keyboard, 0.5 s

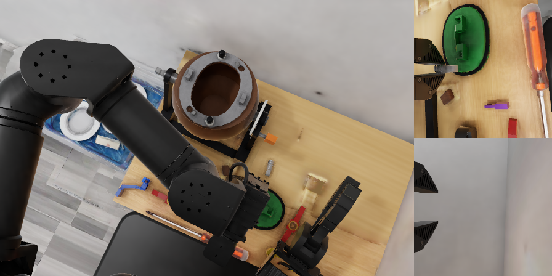R 272 684 64, 46 -50 74, 35 86 36, 44. L 85 826 81, 18 94 29, -87 1 50, 14. Camera 884, 0 97 23, 100 0 0

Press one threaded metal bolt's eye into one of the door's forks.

L> d15 f7 s5 k1 q2 j1 x14
